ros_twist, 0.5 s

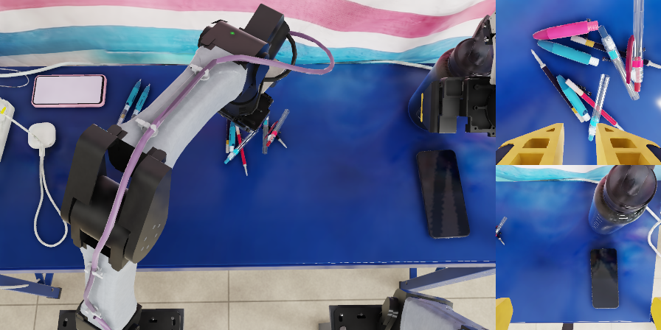R 267 -275 302, 46 -1 -89, 0 -100 1, 93. L 359 23 86, 11 -2 -99, -57 -82 -5, 18. Camera 1 25 847, 33 -2 -94, -2 -100 1

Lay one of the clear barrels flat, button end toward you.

right_twist: {linear: {x: 0.000, y: 0.000, z: 0.000}, angular: {x: 0.00, y: 0.00, z: 0.00}}
right_gripper: {position: 0.093}
left_twist: {linear: {x: 0.003, y: -0.021, z: -0.044}, angular: {x: 0.01, y: 0.08, z: -0.16}}
left_gripper: {position: 0.017}
